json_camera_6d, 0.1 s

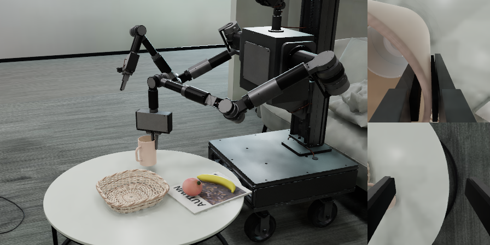R -294 -168 2089, -30 95 -7, -27 -1 96, 50. L -127 106 1923, 1 94 35, 94 11 -31, 5. Camera 878, 0 -94 -34
{"right": {"position": [-0.294, -0.168, 2.089], "rotation": [-0.915, -0.305, -0.265, -0.274, -0.011, 0.962], "gripper": 0.050}, "left": {"position": [-0.127, 0.106, 1.923], "rotation": [0.332, -0.334, 0.882, 0.943, 0.108, -0.314], "gripper": 0.005}}

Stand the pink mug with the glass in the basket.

{"right": {"position": [-0.291, -0.164, 2.088], "rotation": [-0.916, -0.301, -0.266, -0.274, -0.013, 0.962], "gripper": 0.050}, "left": {"position": [-0.130, 0.087, 1.901], "rotation": [0.329, -0.331, 0.884, 0.944, 0.101, -0.314], "gripper": 0.000}}
